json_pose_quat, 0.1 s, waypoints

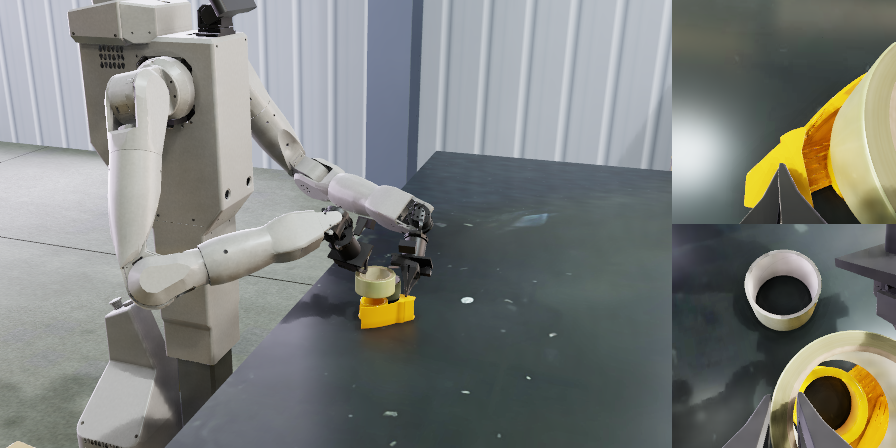R 469 11 120, 16 60 -78, 96 -28 -2, 16. L 588 17 72, 2 -71 -70, -100 -3 0, 0. Camera 982 -1669 885, -31 89 -34, 94 33 0
{"right": {"position": [0.469, 0.011, 0.120], "rotation": [0.204, -0.758, -0.563, -0.257], "gripper": 0.016}, "left": {"position": [0.588, 0.017, 0.072], "rotation": [0.270, 0.662, -0.642, 0.278], "gripper": 0.000}}

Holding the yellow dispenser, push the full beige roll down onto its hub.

{"right": {"position": [0.469, 0.017, 0.122], "rotation": [0.203, -0.759, -0.557, -0.269], "gripper": 0.000}, "left": {"position": [0.588, 0.018, 0.070], "rotation": [0.270, 0.663, -0.641, 0.276]}}
